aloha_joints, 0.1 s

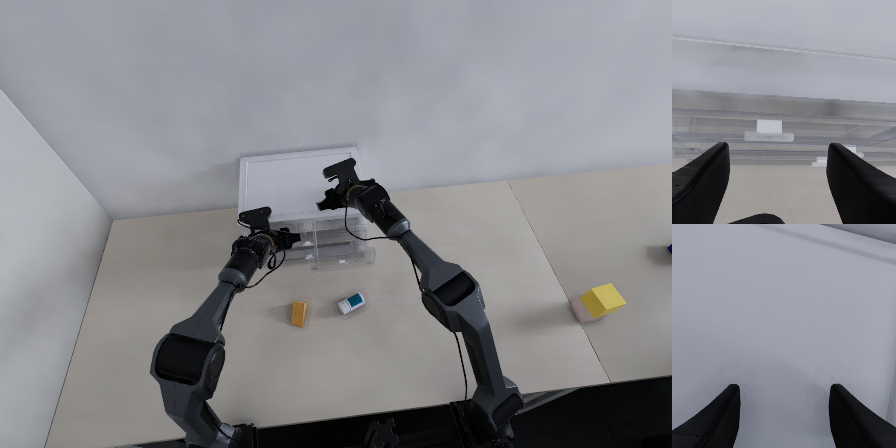R joints 21 128 -126 -7 43 9, 555 -16 243, 70 29 -65, 38 -92 0, 50. L joints -22 101 -75 11 29 -28, 457 163 191, 64 -11 -76, 0 -99 14, 55. Camera -109 37 1043, 57 -4 -82, -10 -99 -2
[-0.390, 1.760, -1.305, 0.186, 0.510, -0.495, 0.56, 0.370, 2.229, -2.191, -0.114, 0.750, 0.151, 0.50]

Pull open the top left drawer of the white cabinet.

[-0.371, 1.812, -1.342, 0.156, 0.500, -0.457, 0.49, 0.371, 2.230, -2.163, -0.120, 0.746, 0.164, 0.51]
